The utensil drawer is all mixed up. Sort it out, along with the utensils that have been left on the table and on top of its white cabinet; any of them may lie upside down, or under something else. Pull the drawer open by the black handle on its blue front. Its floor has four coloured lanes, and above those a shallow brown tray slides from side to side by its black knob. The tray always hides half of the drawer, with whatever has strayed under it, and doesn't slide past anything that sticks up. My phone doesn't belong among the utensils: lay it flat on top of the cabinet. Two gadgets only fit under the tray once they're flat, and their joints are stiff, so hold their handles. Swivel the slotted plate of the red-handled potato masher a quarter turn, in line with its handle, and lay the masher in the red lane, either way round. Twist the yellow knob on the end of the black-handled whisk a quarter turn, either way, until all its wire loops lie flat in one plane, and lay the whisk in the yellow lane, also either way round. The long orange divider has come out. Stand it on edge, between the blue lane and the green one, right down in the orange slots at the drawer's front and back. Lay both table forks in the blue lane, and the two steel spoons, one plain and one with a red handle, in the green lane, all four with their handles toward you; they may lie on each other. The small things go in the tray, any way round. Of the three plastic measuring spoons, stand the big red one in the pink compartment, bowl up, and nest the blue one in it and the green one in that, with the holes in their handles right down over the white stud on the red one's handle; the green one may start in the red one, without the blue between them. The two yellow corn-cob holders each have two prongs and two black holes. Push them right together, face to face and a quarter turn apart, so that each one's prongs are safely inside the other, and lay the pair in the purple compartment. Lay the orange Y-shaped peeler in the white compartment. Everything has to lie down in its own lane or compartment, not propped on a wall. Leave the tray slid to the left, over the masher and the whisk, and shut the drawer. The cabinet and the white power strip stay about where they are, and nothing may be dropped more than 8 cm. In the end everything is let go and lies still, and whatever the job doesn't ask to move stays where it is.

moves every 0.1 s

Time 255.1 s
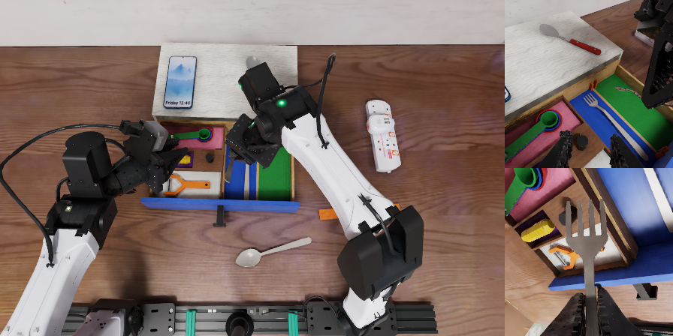C572 R490678316458591503580538453007 L463665317561548563576486437023

R527557526539477449494 L421539533470453525500
R528554527540477449494 L420543529468452524500
R523539531539481456494 L427536519471457522500
R517526533538485463494 L433528510474462520500
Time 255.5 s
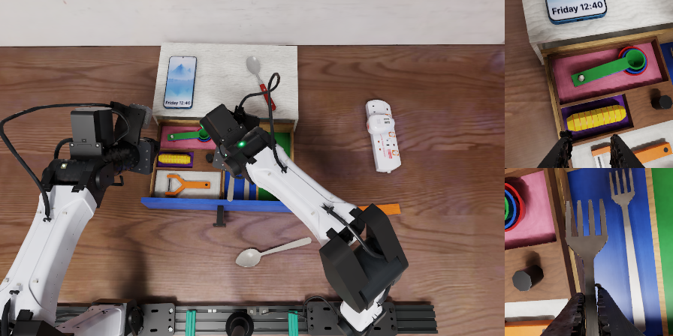C572 R490693321487594533597518486007 L446678323525580555596487474023

R513511532531492475494 L449517503482472516500
R513505525522497482494 L462508500489480512500
R515502516513500487494 L474502500495488508500
R514502510507502490494 L481500501499492505500
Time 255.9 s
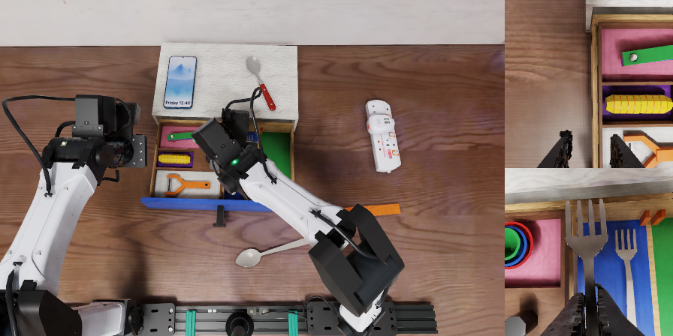C572 R490695329496582558600506499007 L436682322505591542600496496023

R512504505503502492494 L485500502500495504500
R509503504502502494494 L488500501500496503500
R508503504502503494494 L489500501500496503500
R508504504502503495494 L489500501500497503500
